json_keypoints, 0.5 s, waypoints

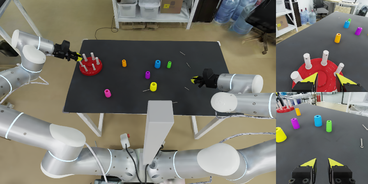R 530 -339 85, 50 59 -63, 73 -68 -7, 19. L 663 458 138, 27 -68 -68, -90 -43 9, 30. Camera -85 8 969, 50 3 -87, 4 -100 -1
{"right": {"points": [470.2, -410.1, 160.7, 516.1, -325.3, 86.5, 544.7, -352.3, 83.9]}, "left": {"points": [631.2, 539.6, 219.9, 640.8, 446.8, 140.4, 685.5, 468.5, 136.1]}}

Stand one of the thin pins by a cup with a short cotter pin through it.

{"right": {"points": [419.8, -434.7, 128.4, 462.4, -349.8, 52.6, 492.5, -373.7, 52.5]}, "left": {"points": [639.2, 598.4, 208.4, 637.3, 510.0, 123.6, 684.9, 522.9, 123.5]}}
